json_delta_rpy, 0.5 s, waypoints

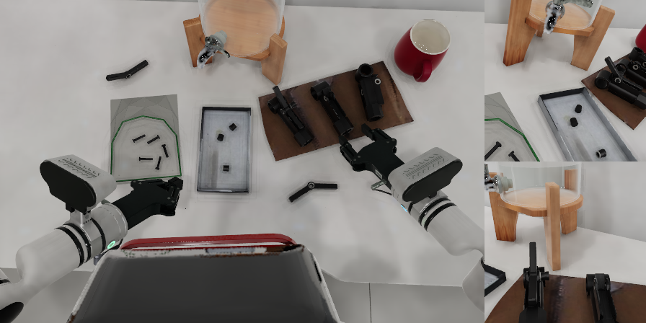R 380 -232 43, 78 38 -50, 45 -90 0, 43. L 280 95 97, 54 -53 -65, -48 -83 29, 2. Camera 105 -15 796, 29 0 -96, -1 -100 0

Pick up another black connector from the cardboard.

{"right": {"position": {"x": 25.1, "y": 13.8, "z": -18.0}, "rotation": {"roll": 0.2, "pitch": -0.1, "yaw": 0.0}, "grip": 0.71}, "left": {"position": {"x": 0.2, "y": -0.2, "z": 0.1}}}
